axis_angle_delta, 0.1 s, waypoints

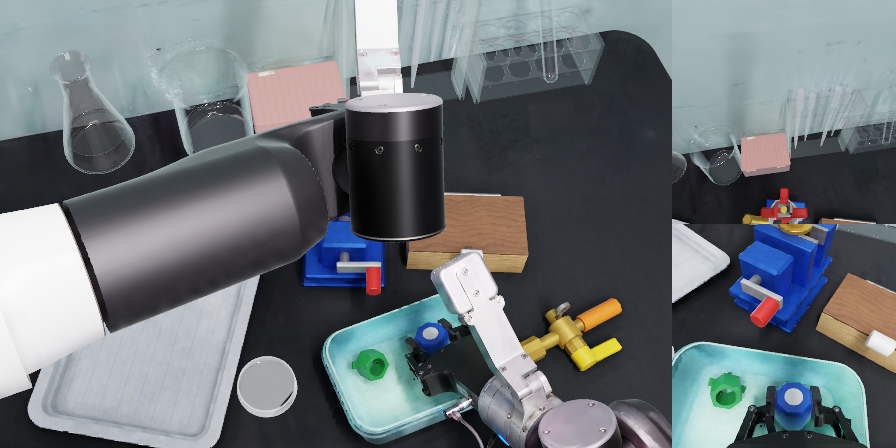R 446 -95 36, 74 26 -62, 36 -93 4, 33. L 581 -35 258, 74 -5 -67, -7 -100 0, 19. Camera 98 59 852, 52 -8 -85, -15 -99 0

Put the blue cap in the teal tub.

right position: 0.0 0.1 -0.1; rotation: 0.05 0.59 0.81 0.2; gripper: 4.5
left position: 0.3 -0.1 -0.3; rotation: -0.10 0.05 -0.99 0.7; gripper: 1.8
